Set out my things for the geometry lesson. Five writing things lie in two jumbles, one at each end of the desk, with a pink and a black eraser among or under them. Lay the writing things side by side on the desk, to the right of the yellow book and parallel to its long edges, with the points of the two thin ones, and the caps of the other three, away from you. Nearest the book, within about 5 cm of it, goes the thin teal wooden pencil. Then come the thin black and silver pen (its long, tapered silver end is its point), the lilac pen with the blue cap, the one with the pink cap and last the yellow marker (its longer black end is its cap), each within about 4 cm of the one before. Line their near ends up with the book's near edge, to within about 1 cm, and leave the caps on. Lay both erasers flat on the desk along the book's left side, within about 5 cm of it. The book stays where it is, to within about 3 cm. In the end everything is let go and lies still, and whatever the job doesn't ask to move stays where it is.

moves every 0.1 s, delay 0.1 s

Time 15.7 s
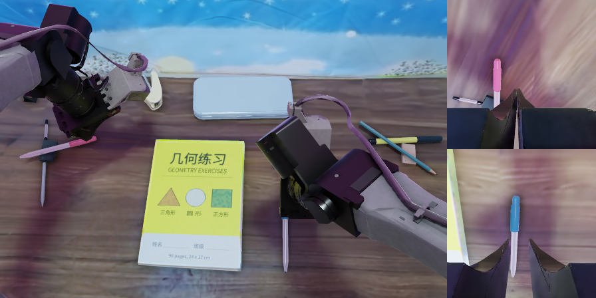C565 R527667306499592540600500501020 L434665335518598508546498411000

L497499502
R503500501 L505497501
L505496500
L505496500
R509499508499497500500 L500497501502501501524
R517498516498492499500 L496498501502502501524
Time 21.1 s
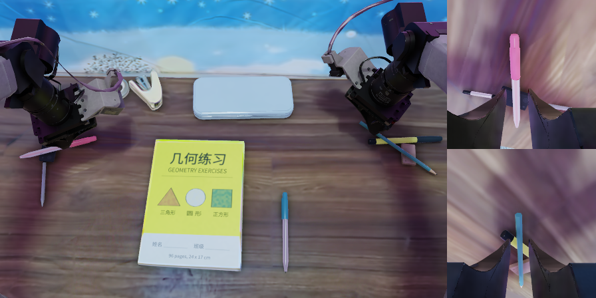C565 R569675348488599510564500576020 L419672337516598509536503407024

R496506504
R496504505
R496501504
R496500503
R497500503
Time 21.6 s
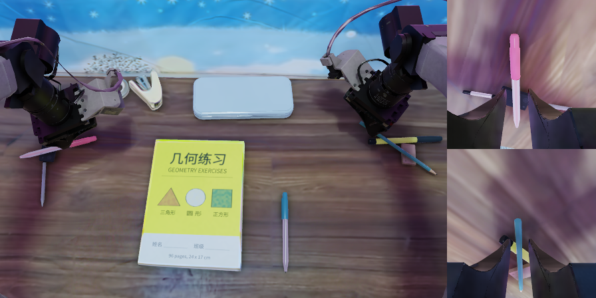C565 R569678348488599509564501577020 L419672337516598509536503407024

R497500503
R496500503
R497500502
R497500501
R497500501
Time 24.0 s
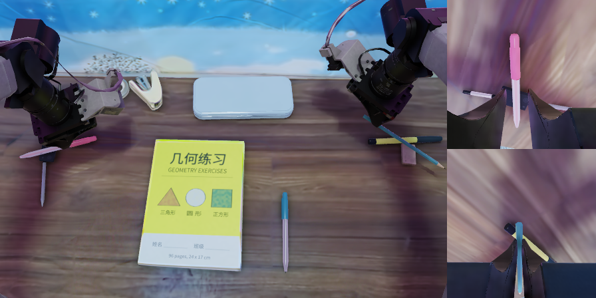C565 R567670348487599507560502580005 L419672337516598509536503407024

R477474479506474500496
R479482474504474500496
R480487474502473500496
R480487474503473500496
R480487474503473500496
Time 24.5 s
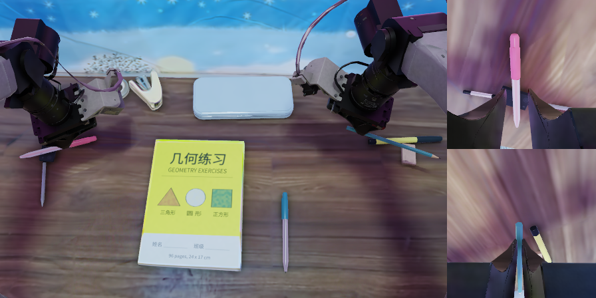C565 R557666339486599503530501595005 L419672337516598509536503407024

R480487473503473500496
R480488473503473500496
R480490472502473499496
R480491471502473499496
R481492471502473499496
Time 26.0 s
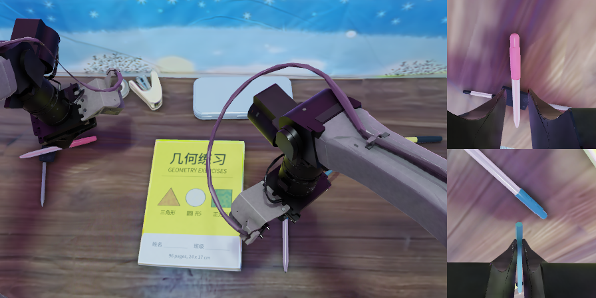C565 R527668306497599485432509573005 L419672337516598509536503407024

R488492476504474499496
R488491477505474499496
R487491477505474499496
R487491477505474499496
R488492477505474499496
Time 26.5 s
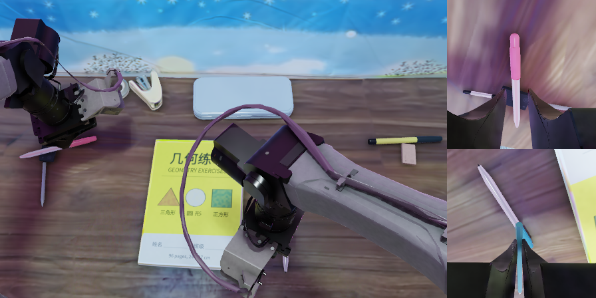C565 R519668296502599485413509548005 L419672337516598509536503407024

R488493478505474499496
R489494479505475499496
R495493487504482499496
R499498492504486499496
R501502495504489500496
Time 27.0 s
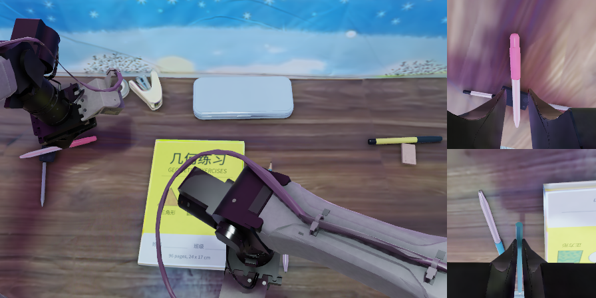C565 R511668286508599488402510517005 L419672337516598509536503407024

R500506495504490500496
R501504497504493500496
R503504500504496500496
R505505502504498500496
R505507503503498499496
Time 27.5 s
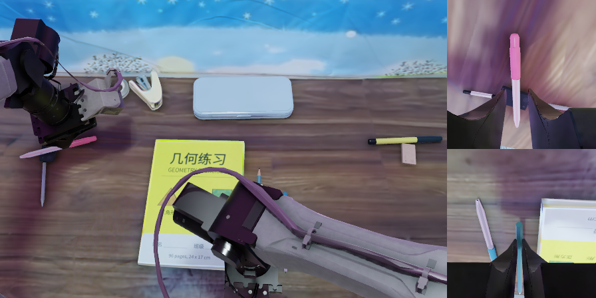C565 R509671283509599489401510507005 L419672337516598509536503407024

R505507503503498499496
R505509502503499499496
R507510502503499498496
R507507501502499498496
R507504502502499498496
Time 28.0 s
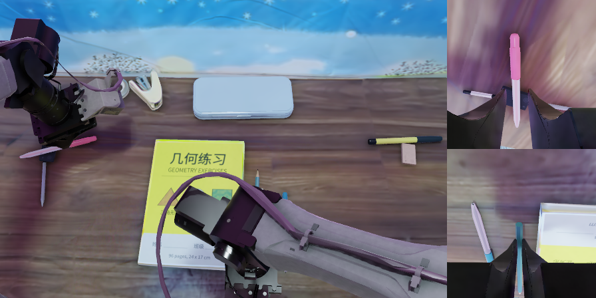C565 R509673283509599490401509506005 L419672337516598509536503407024

R506502502
R506502502
R506502502
R506502502
R504501502
R502500502
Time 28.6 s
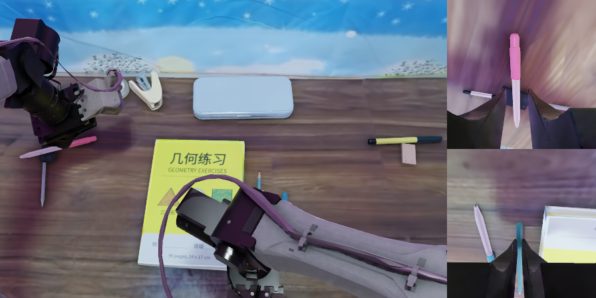C565 R510674283510599490401511506005 L419672337516598509536503407024

R501499502
R500498501
R500498501
R499498500
R499498500
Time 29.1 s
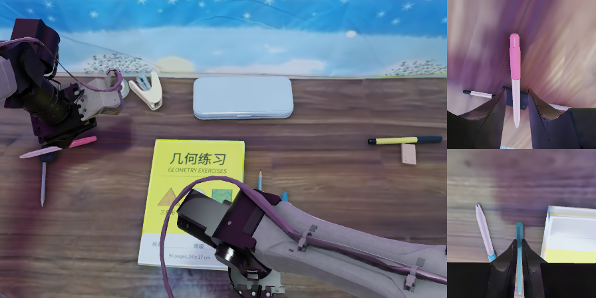C565 R511675284511599492401512505005 L419672337516598509536503407024

R499498500
R499498500
R499498500
R499498500
R497499499 L497501499
R496500497499500501496 L495502498499499499500
R494503497 L494506499
R492506496498500500496 L493509499498499499500
R493509497 L495512499497500499500
R495512497497501499496 L497515498496500499500
R496512498496501498496 L498515498496500499500
R498514497496501497496 L498518498495500499500
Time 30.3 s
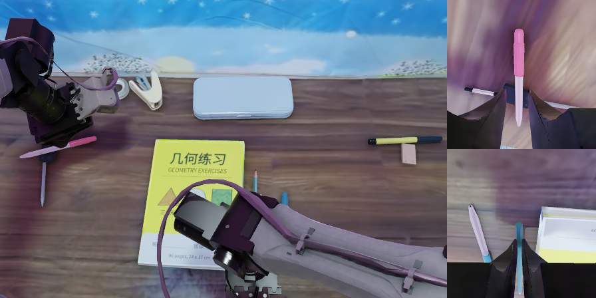C565 R509675283510599493401510504005 L418672337516598510537504407024

R497514497496501498496 L498521498494500499500
R496511498497502498496 L498521498495500500500
R497511498496502498496 L498520498495500500500
R497512498496502498496 L498518497495500500500
R497510498497501499496 L498518496495500500500
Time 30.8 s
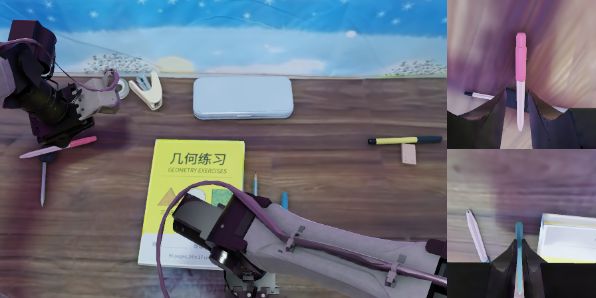C565 R510678283512599491401512504005 L418674338516598510537503407024

R496508498497502500496 L498517496495500500500
R497507498497501499496 L498516496495500500500
R498507497497501499496 L498516495495500500500
R498506498497502499496 L498516495495500500500
R498507497497502499496 L499513496496500500500
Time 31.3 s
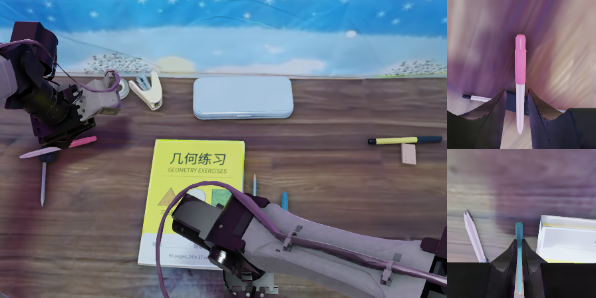C565 R509678283512599491401512504005 L418676338516598508537502407024

R498505498497501499496 L499507498
R497502499 L499503499
R496499501
R496498502
R498499502
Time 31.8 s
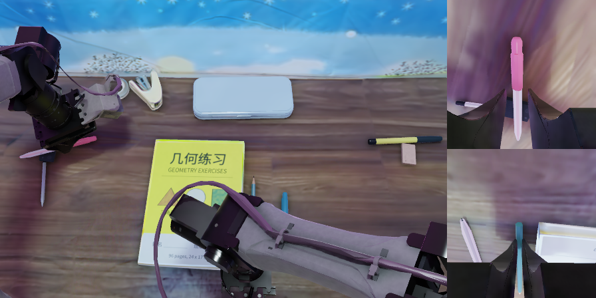C565 R508680283512599488401513504005 L418678337516599506537499407024

hold
hold
hold
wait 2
R501500500500500500514 L500500500500500500476
R501500500500500500513 L500500500500500500476
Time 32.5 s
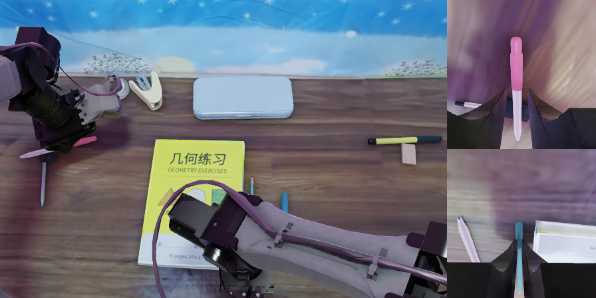C565 R508680283512599489401512504005 L418678337516599506537499407024

R501500500500500500511 L500500500500500500490
L500500500500500500493
L500500500500500500493
L500500500500500500493
R495487502502500503500 L500490506503500500493
R490474505503500505500 L499479512506500500493
R491459505503502505500 L499475511506500500493
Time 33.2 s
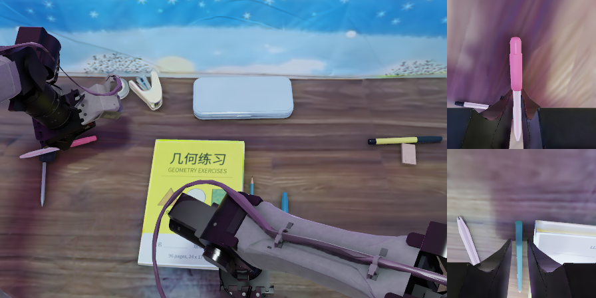C565 R508679283512599489401512504017 L418678337516599506537499407008

R494449505503503505500 L499471511506500500493
R496458504503503505500 L500472511506500500493
R501467507502511505500 L500467512507500500493
R509474509500518504500 L501461511507500500493
R513480512500525503500 L505457510507498500493
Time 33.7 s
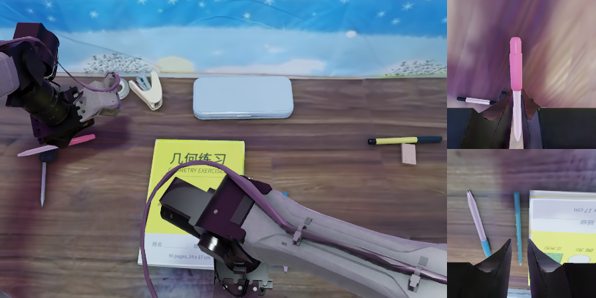C565 R506667285509599489401510509017 L417676337516599504537498407008

R513483513500527504500 L510455510508497499493
R513487511500528504508 L516458508509495499493
R514489511499529504508 L521462505508493499493
R514489511499529504505 L527467502507493498493
R515490510499529504500 L529471501506492498493
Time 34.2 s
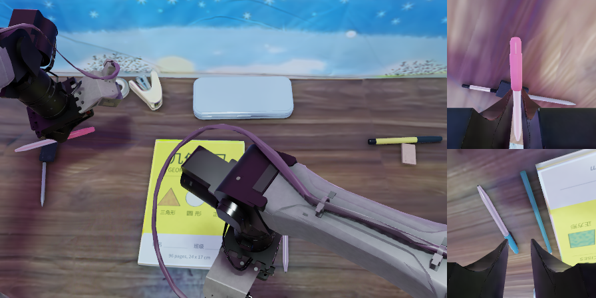C565 R511665289505599486408510538025 L420669337516598506540499408008

R514491510500529504500 L528474500506491498493
R514492509500530505500 L528476498505490498493
R515493509499530504500 L528478495505490498493
R518495507498529503500 L527481495504489498493
R518496506498529503500 L527483494504489498493
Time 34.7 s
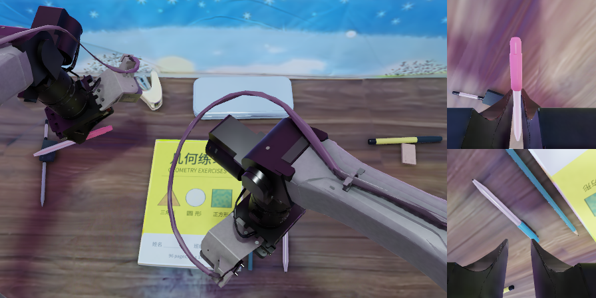C565 R517663296496599485430507571025 L431666334517598508548498412008

R518496506499529503500 L526484494504489498493
R518496506499529504500 L527484493504489498493
R518496506498529504500 L526483493504490498493
R518496505498529503500 L526484493504489499493
R517497505498529503500 L525484494504489499493
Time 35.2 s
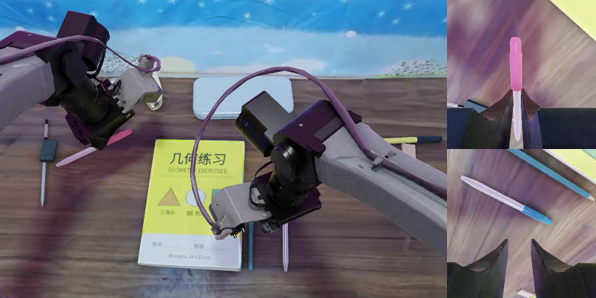C565 R523663300488599487456506589025 L440666332519598509555497417008

R516497505499529503500 L525485493504489499493
R517497505499529503500 L525485493504489498493
R517497504499529503500 L525485493504489498493
R518497504498529503500 L525485493504489498493
R517498504498529503500 L525485493504489499493
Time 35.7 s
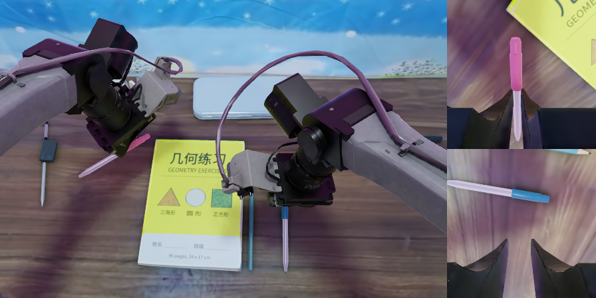C565 R529664306482598493494506600025 L450666328519598510564496423008

R517498505499530503500 L525485492504489499493
R516498504499529503500 L525486493504489499493
R517497504499529503500 L525486493504489498493
R517497504500529503500 L524487493504489498493
R516497505500530503500 L524487493503489498493
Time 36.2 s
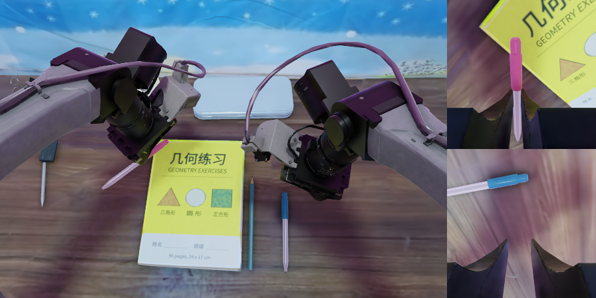C565 R535664310479598499526507596025 L459666325518598511570495429008

R516498504500530502500 L524488493503489499493
R517498505500530502500 L525488493503489499493
R519498505500530501500 L526489495504489499493
R520498506500530500500 L527489496504489498493
R520498506501530500500 L527490497504488499493
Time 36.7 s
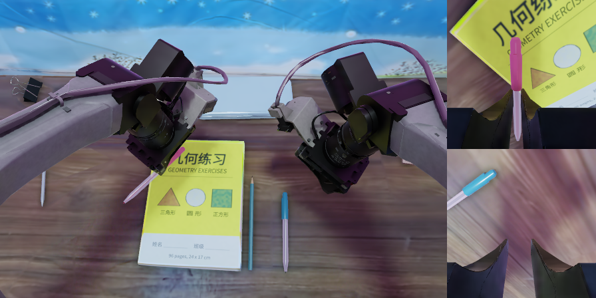C565 R541665314477597507558508581025 L468666320518598512576494436008

R520498507501530500500 L527491497503488499493
R520498506501530499500 L528491499504489499493
R520498507501530499500 L529491501504489498493
R520499506501530499500 L530491501504489498493
R521499507501530499500 L530491501504488498493
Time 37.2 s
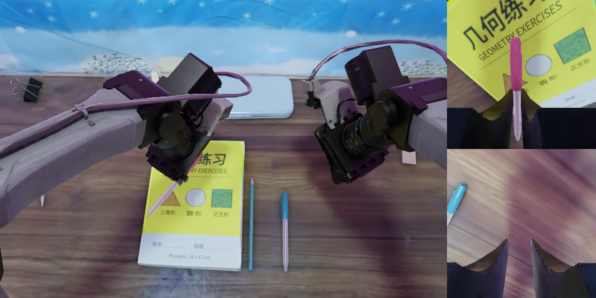C565 R547665319480597515585509552025 L477666315517598513583493444008

R516499503501522498500 L523490503504491499493
R515499503501521498500 L521490503504491499493
R514499503502520498500 L520490504504492499493
R516499504502520498500 L520491502504492499493
R514500501501515498500 L516491503504494499493
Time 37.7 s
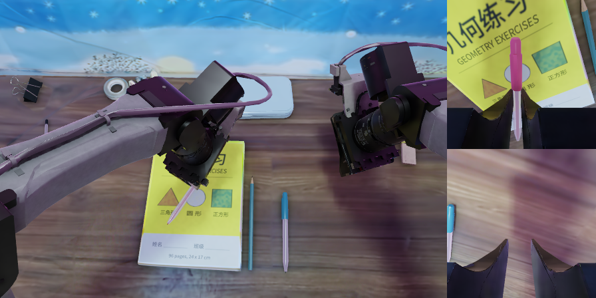C565 R551665322485597520596509528025 L484667314516598515587493452008

R512500500501513498500 L514490503504494499493
R512500500501512498500 L514490504504495499493
R513500501501512498500 L516490504504495499493
R513500501501513497500 L516490503504495499493
R513500502501513497500 L516491503504495499493
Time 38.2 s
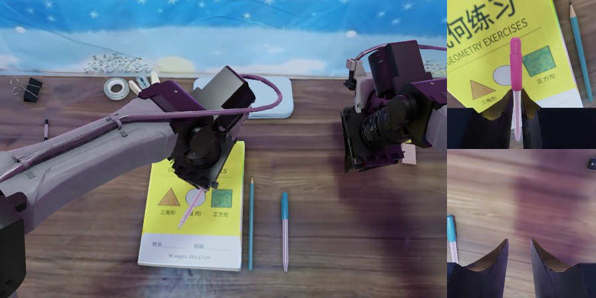C565 R553665323487597522599510514025 L488667313515598515589493456008

R511501501501511497500 L514490503504496499493
R510500501502508498500 L511490504504497500493
R509500500501505498500 L509490505504497500493
R508501499501504498500 L507490505504498500493
R508501498501503497500 L506490504504498500493
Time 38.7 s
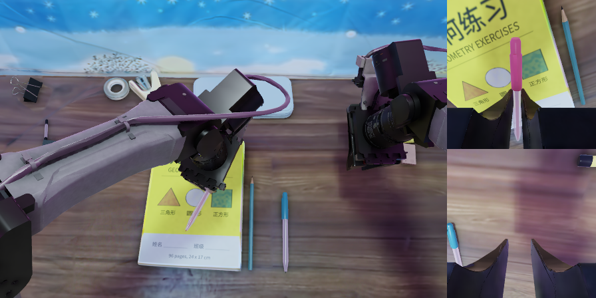C565 R555665324490597523599509506025 L490667312515598516590493458008

R507501498501503497500 L506490504504498500493
R506500498501502498500 L506492503503499499493
R504498499 L503494502
R503497500 L501497501
R501497500 L500497501
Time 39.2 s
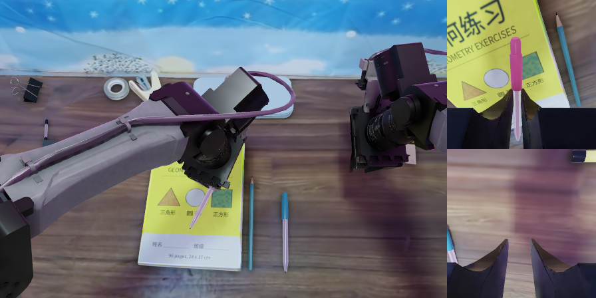C565 R556666323492597523600507504025 L491666313515597519591494459008

R500498500 L501497500
L500498500
hold
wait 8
R504501503500508500500 L508499497500498500493
R509501507500517499500 L516500494500495500493
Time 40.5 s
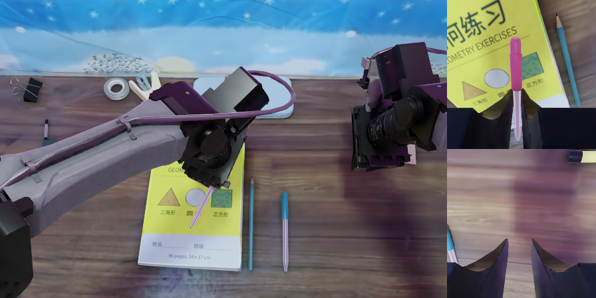C565 R557666323492597525600507503025 L492665313515597519591494459008

R514501510500524499500 L523500493500493499493
R516501513500528499500 L524503494500491500493
R517501516501529499500 L522508495499490501493
R516501518501529499500 L521512495499489502493
R516501520501530498500 L521513495499489502493
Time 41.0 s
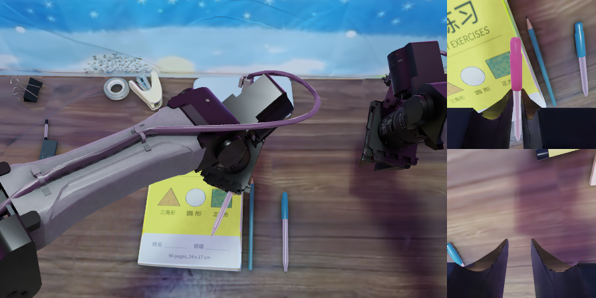C565 R561666325499597526598507479025 L500662310517596522593491463008

R515501521501530498500 L522512495499489502493
R516501520501530498500 L522511495499489502493
R517501519501530498500 L522511495499489502493
R518502519500531497500 L522511495499489502493
R517502519500531497500 L522512496500489502493
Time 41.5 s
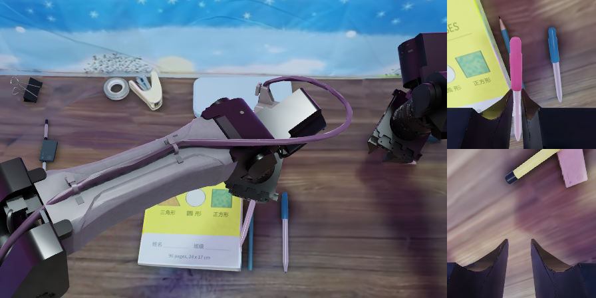C565 R568665330511596525582506444025 L510662306516596523596491473008

R518502519500531497500 L522513496500489502493
R518501518501531497500 L522513496500489502493
R519501519501531497500 L522514496500489502493
R519502519501530497500 L522514496500489502493
R519503520501530497500 L522515496500489503493
